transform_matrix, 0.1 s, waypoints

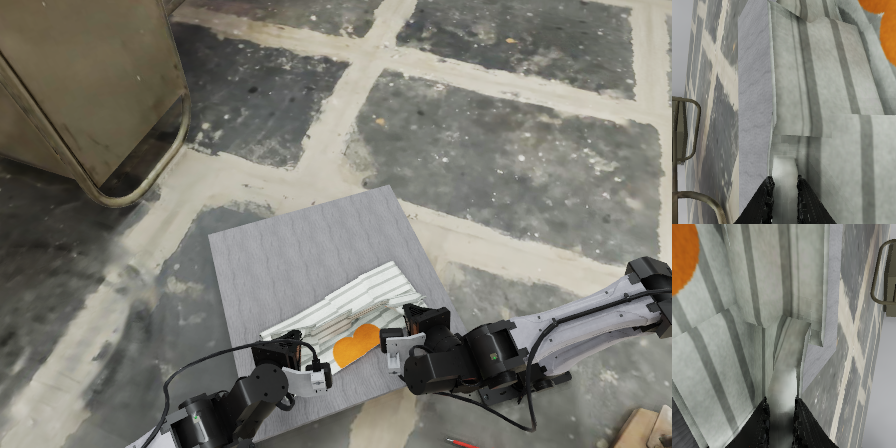R 153 -115 147, 86 16 -48, 50 -3 87, 11. L 154 110 164, 71 -56 -43, -50 4 -87, 12. Camera -118 107 939, 53 -15 -83, -27 -96 0
right matrix: -0.126 0.495 0.859 0.153 0.986 -0.031 0.162 -0.115 0.107 0.868 -0.485 0.147; gripper: 0.011
left matrix: -0.504 -0.496 0.707 0.154 -0.827 0.041 -0.560 0.110 0.248 -0.868 -0.431 0.164; gripper: 0.012

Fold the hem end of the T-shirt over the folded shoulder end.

right matrix: -0.234 0.504 0.832 0.153 0.968 0.044 0.246 -0.116 0.088 0.863 -0.498 0.151; gripper: 0.000
left matrix: -0.368 -0.505 0.781 0.140 -0.898 -0.024 -0.439 0.117 0.240 -0.863 -0.445 0.189; gripper: 0.000
